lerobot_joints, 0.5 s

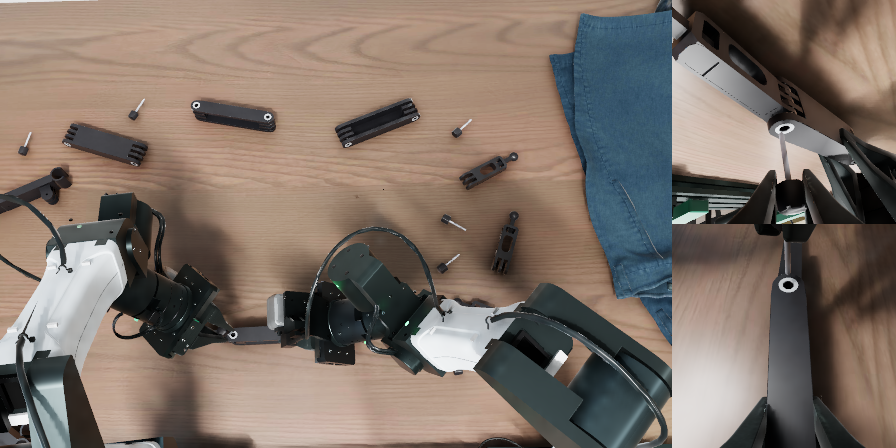R joints 49 106 36 25 -34 -29, 189 101 29, -2 81 -59, 100 2 0, 19. L joints 4 89 46 -61 30 -41, 186 182 72, -17 -51 -84, 79 -58 20, 13. Camera 30 19 907, 34 1 -94, -2 -100 -2
{"right_j1.pos": 49.0, "right_j2.pos": 105.9, "right_j3.pos": 36.4, "right_j4.pos": 24.6, "right_j5.pos": -33.7, "right_j6.pos": -29.1, "right_grip.pos": 21, "left_j1.pos": 3.7, "left_j2.pos": 88.5, "left_j3.pos": 45.6, "left_j4.pos": -61.5, "left_j5.pos": 29.5, "left_j6.pos": -41.4, "left_grip.pos": 15}

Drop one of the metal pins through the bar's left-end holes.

{"right_j1.pos": 49.0, "right_j2.pos": 105.9, "right_j3.pos": 36.4, "right_j4.pos": 24.6, "right_j5.pos": -33.7, "right_j6.pos": -29.1, "right_grip.pos": 7, "left_j1.pos": 4.2, "left_j2.pos": 87.9, "left_j3.pos": 45.4, "left_j4.pos": -60.9, "left_j5.pos": 30.5, "left_j6.pos": -40.5, "left_grip.pos": 11}
